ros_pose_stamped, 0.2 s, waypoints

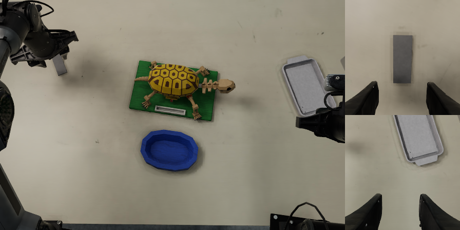R 227 -312 197, 41 -3 -91, -6 -100 0, 41. L 443 315 65, 11 3 -99, 40 -92 1, 50. Camera 7 -7 865, 33 1 -94, 0 -100 -1
right_pose: {position: {x: 0.2270, y: -0.3119, z: 0.1967}, orientation: {x: 0.977, y: -0.030, z: 0.209, w: 0.007}}
right_gripper: {position: 0.0407}
left_pose: {position: {x: 0.4432, y: 0.3154, z: 0.0654}, orientation: {x: -0.977, y: -0.205, z: -0.059, w: 0.005}}
left_gripper: {position: 0.0500}

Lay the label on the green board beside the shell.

right_pose: {position: {x: 0.2269, y: -0.3119, z: 0.1967}, orientation: {x: 0.977, y: -0.030, z: 0.209, w: 0.007}}
right_gripper: {position: 0.0411}
left_pose: {position: {x: 0.4443, y: 0.3161, z: 0.0581}, orientation: {x: -0.978, y: -0.202, z: -0.057, w: 0.005}}
left_gripper: {position: 0.0499}
